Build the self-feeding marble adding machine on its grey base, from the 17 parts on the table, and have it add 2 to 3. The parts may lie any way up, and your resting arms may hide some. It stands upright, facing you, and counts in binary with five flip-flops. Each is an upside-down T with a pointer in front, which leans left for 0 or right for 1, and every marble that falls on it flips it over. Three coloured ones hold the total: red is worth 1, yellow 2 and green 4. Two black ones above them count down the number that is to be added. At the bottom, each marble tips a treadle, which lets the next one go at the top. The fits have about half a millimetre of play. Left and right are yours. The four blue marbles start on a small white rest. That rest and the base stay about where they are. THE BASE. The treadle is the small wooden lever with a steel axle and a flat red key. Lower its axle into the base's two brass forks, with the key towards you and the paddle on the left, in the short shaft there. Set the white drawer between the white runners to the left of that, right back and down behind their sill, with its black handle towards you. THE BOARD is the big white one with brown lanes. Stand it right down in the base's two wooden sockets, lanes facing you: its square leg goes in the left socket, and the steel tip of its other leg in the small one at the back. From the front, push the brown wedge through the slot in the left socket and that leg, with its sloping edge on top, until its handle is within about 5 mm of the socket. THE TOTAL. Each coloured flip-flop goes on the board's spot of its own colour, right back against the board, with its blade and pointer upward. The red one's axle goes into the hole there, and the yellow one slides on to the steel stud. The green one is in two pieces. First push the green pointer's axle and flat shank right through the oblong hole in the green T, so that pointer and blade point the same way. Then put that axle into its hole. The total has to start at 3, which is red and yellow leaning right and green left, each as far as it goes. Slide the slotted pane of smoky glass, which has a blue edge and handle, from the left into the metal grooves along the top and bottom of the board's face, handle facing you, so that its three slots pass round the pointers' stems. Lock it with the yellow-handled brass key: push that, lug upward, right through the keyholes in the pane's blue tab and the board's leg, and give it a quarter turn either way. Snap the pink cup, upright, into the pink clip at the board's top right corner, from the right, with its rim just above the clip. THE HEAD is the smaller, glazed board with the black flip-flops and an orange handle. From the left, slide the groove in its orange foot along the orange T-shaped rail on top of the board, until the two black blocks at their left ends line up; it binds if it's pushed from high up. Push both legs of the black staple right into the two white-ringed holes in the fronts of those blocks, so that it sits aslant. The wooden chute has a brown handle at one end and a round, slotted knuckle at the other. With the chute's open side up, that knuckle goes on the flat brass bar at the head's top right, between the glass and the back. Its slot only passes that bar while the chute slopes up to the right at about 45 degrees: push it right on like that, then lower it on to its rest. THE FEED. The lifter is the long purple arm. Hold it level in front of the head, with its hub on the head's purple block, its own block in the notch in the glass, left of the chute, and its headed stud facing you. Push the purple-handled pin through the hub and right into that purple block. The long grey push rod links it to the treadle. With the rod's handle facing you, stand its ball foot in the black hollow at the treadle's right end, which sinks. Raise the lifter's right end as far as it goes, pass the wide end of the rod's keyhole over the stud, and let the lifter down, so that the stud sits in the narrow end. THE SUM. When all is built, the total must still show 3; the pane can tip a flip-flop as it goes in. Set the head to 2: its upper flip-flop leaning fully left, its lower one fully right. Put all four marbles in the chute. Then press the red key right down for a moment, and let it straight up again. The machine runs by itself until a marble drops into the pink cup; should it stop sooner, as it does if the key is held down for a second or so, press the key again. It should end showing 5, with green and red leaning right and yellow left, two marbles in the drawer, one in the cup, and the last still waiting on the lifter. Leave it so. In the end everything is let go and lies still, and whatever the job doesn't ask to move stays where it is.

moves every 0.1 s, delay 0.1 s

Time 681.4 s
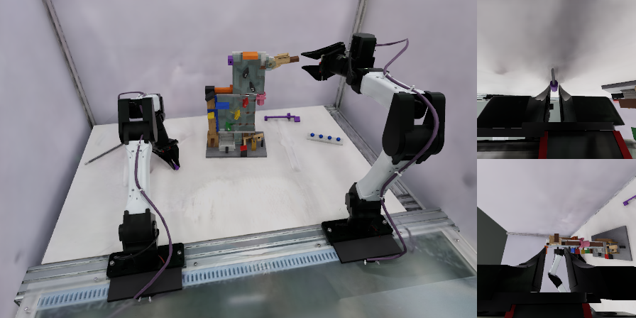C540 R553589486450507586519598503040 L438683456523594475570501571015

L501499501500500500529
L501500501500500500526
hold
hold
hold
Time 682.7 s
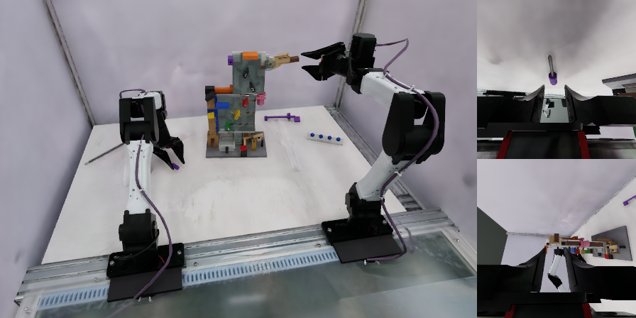C540 R553589486450507586519598503040 L440678455524593472571502570043

L499477498503499501500
L499479501504499501500
L499479502504499501500
L499479502504498501500
L499479502504498501500
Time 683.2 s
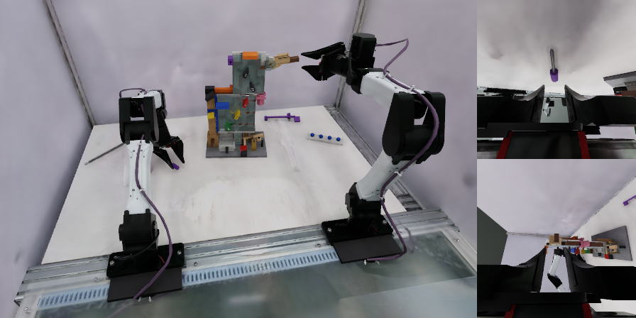C540 R553589486450507586519598503040 L440678454524593471571503570043

L499480502504499501500
L499485501503499501500
L499493501
hold
L499505500
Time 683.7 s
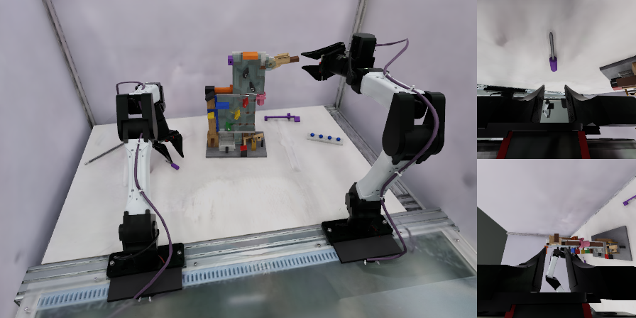C540 R553589486450507586519598503040 L440671454524594476570501571043

L499506501
L499506501
L499505500
L499506500
L499506500
L499506500
L499506500
L499505500
L499505500
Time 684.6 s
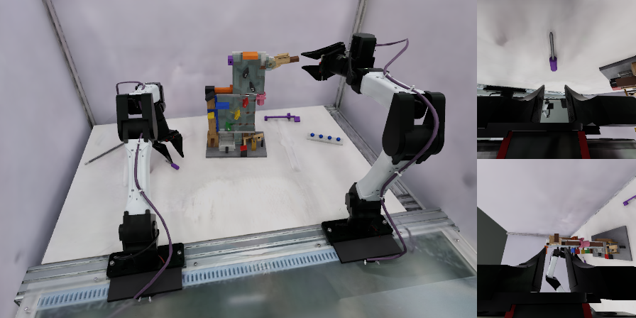C540 R553589486450507586519598503040 L440671455524594475570501571043

L499503500
hold
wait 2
L499500502506500506500
L499501504510501511500
L499499503515500516500
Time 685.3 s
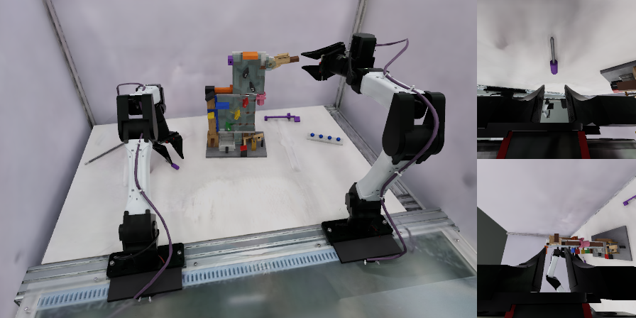C540 R553589486450507586519598503040 L440674454522594475570503571043

L501489507521501519500
L500482512526500520500
L498482516528499520500
L496487516528498520500
L495492514526498520500
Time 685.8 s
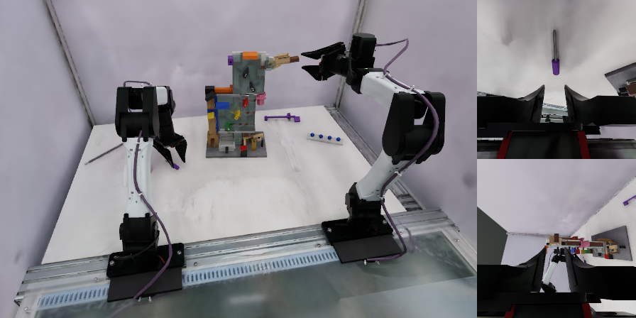C540 R553589486450507586519598503040 L441674452500600494571504570043

L495493514526498520500
L495490516527498520500
L495488517528498520500
L494486518528497520500
L494486518528497519500
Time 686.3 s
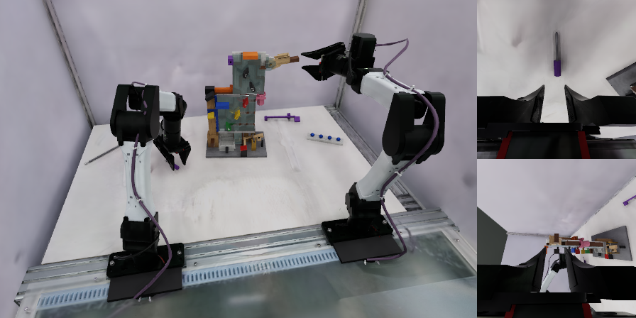C540 R553589486450507586519598503040 L442676451480597513571505570043

L494486517528497519500
L494485517528497519500
L494483517528497519500
L494481518528497518500
L494481517528497518500
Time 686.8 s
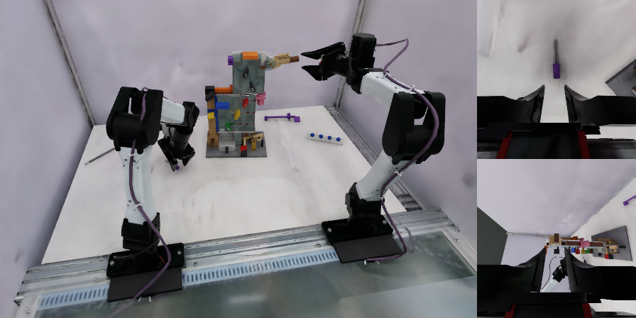C540 R553589486450507586519598503040 L442676452459584536571505570043

L493480515527498518500
L494479514526499519500
L494478514526499518500
L494477514526498517500
L494478512526498517500
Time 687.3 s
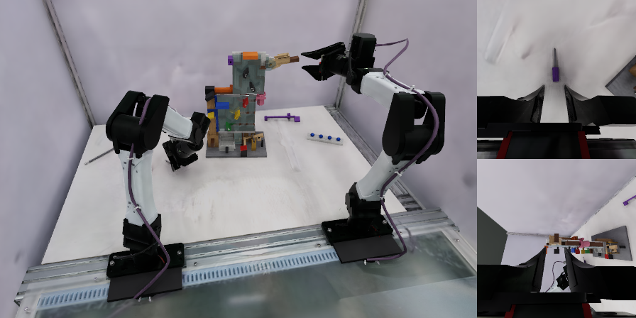C540 R553589486450507586519598503040 L442677452446567551571504570043

L494478510525497517500
L495477508524496515500
L496476506522496513500
L495478506517496509500
L495482504512496506500
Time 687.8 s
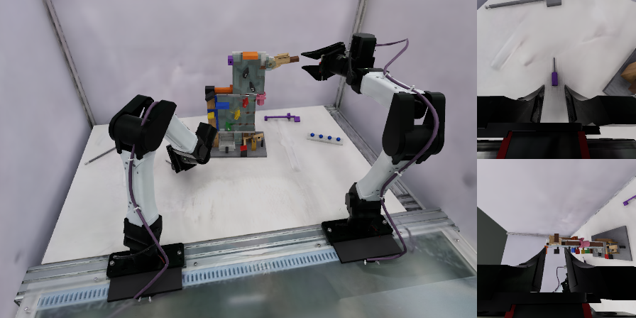C540 R553589486450507586519598503040 L441675453436545563571501571043

L495485503509497504500
L496489501506498503500
L496491500505498503500
L496492499504499503500
L497493499503499503500
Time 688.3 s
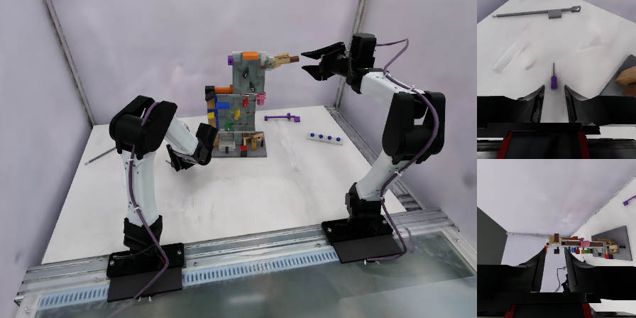C540 R553589486450507586519598503040 L440673455434540564569499572043

L499494499
L500493501
L501495501
L500496500
hold
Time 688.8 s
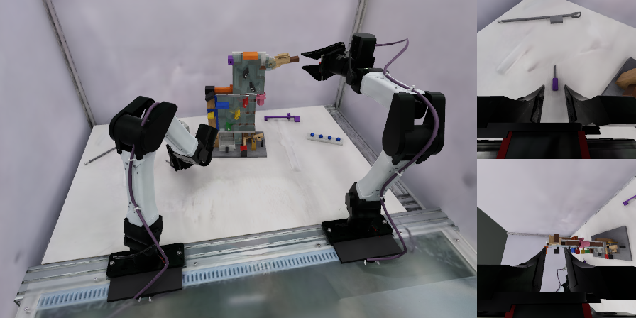C540 R553589486450507586519598503040 L440671454433537564569499572043

hold
hold
L500502499
L500502499
L500502499
L500502499
L500502500
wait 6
L497509503
L494514506501499500500
L493517507
L493521507
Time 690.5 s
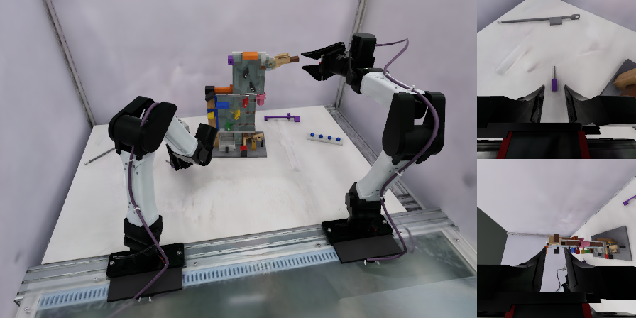C540 R553589486450507586519598503040 L440672455433536565569498572043

L493519506
L495515507
L497512506
L497512506
L496513506
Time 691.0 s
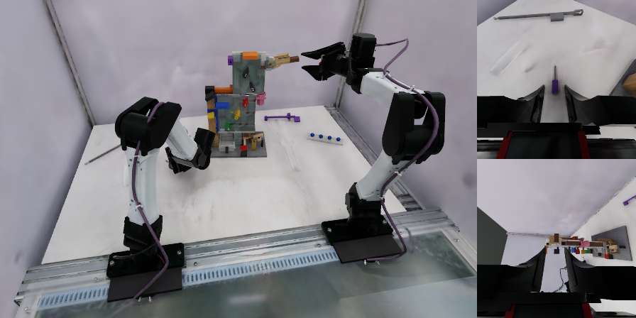C540 R553589486450507586519598503040 L438676456432536565569498573043

L496513505
L496513504
L497511504
L498510503
L498509502
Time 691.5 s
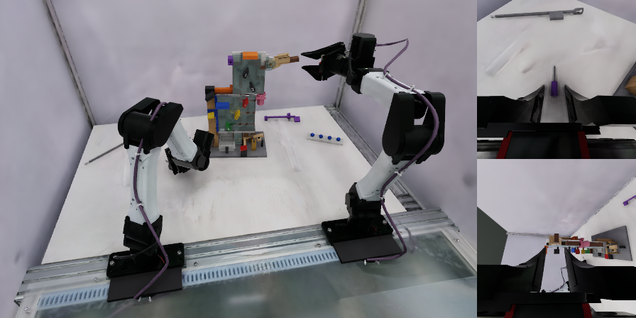C540 R553589486450507586519598503040 L437678458433536565569498573043

L498507502
L498507501
L498507501
L498507500
L499505500
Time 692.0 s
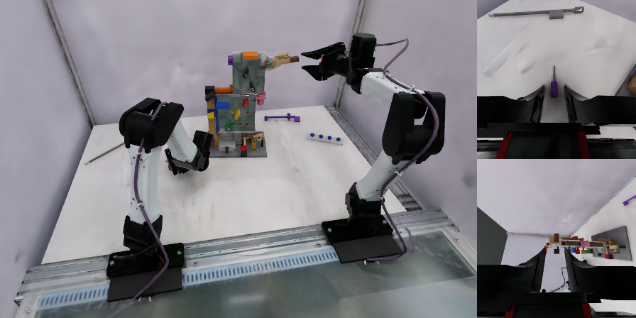C540 R553589486450507586519598503040 L437680458433536565569498573043

hold
hold
L500499501500500500460
L500499500500500500460
L500499500500500500471
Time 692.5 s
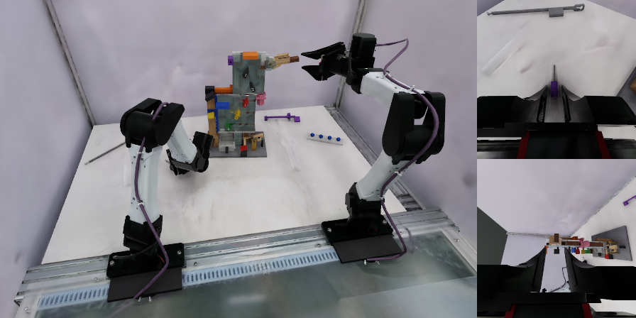C540 R553589486450507586519598503040 L437681458433536565569498572014

L500500500500500500487
L499500500500500500487
L499499500500500500487
R505501486
R509503472499500498500
R510503468
R514505461502501493506
R515511461505501488506
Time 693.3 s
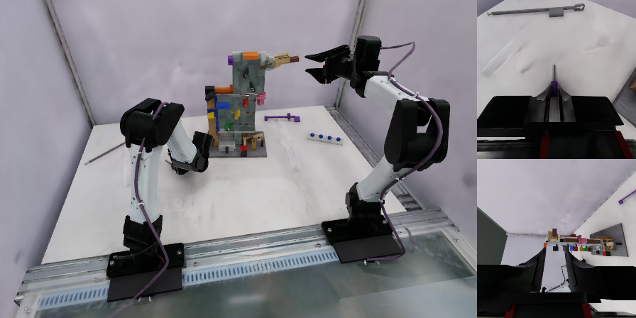C540 R556588479452506588520598504041 L437681458433536565569498572014

R513519480504502486505
R509519500504503486500
R504516518505503486500
R505516527505505486500
R506513536508506484500
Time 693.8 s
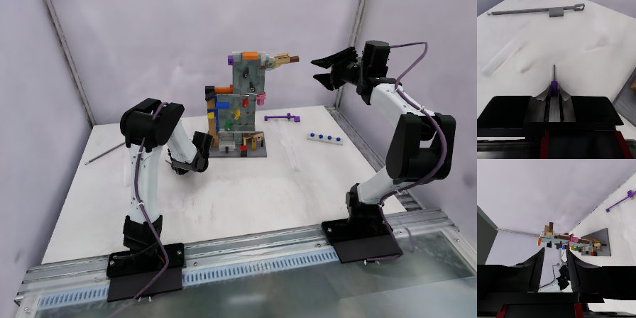C540 R560592476456508589533594508046 L437681458433536565569498572014

R506508541511506481500
R506502539512506482500
R506500540513506482500
R505500539514506482500
R505502540513506482500
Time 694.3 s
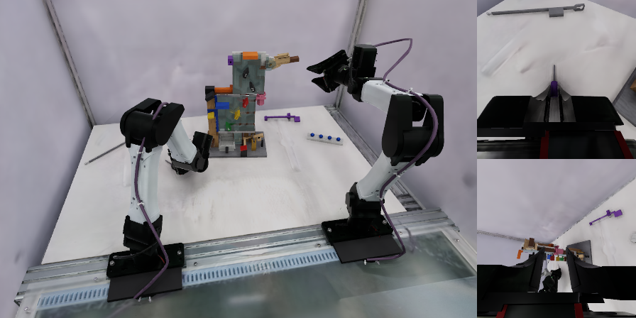C540 R561602491464511592552585510046 L437681458433536565569498572014

R505508541512506482500
R505510541511506481500
R504509540512506481500
R503510540512506481500
R504512539511506481500
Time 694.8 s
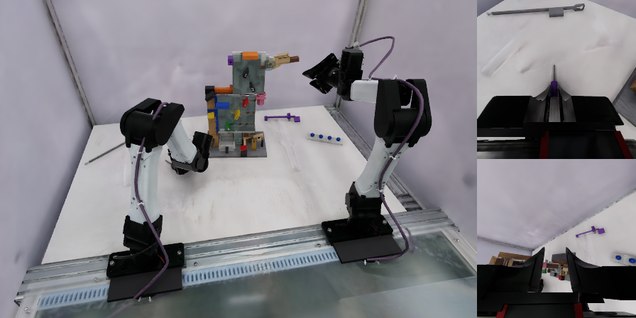C540 R562613505471513595568572511046 L437681458433536565569498572014

R504512538511506481500
R504514537511507481500
R503515536510507481500
R503515535510506482500
R503517533509506481500
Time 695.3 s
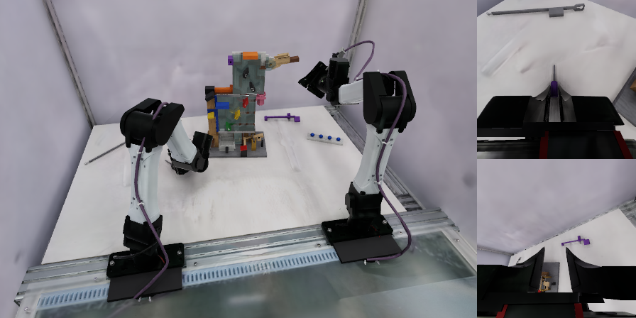C540 R562626518479514597583556510046 L437681458433536565569498572015

R504518532509506481500
R502519530509506481500
R501521529509506481500
R502522527508506481500
R502521525508506482500
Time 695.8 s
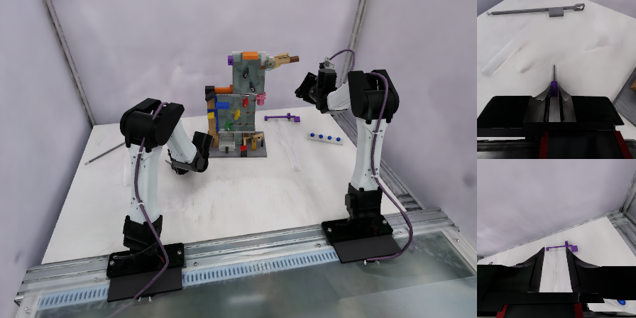C540 R562640527486515598592538507046 L437681458433536565569498572015

R503522523508506482500
R503524522508506481500
R502524520507506482500
R501522517506506483500
R501517514506505485500
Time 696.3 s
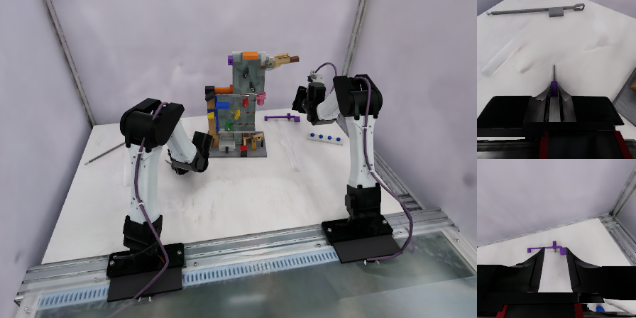C540 R563656533494515599598518503046 L437681458433536565569498572015

R501510512507504487500
R501505511507504489500
R501503509506504491500
R500501507505503492500
R500499506504502494500
